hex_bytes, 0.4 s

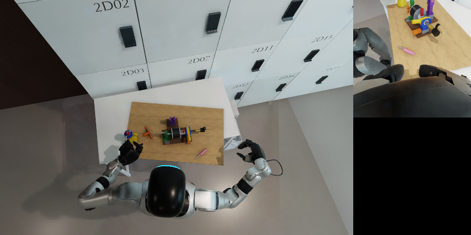R 315 1024 226, -79 58 21, 30 7 95, 22, tips -26 71 135, -26 98 127, -55 42 57. L -222 1081 274, -16 64 75, 97 -1 22, 29, tips 27 63 128, 32 101 127, 56 43 50. Camera 1181, 1 93 36, 100 -1 0

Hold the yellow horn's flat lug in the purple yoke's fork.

800800800800800800B5780080080080080080080080080080C8028827FC8087FFB8C800800800800800800800800800
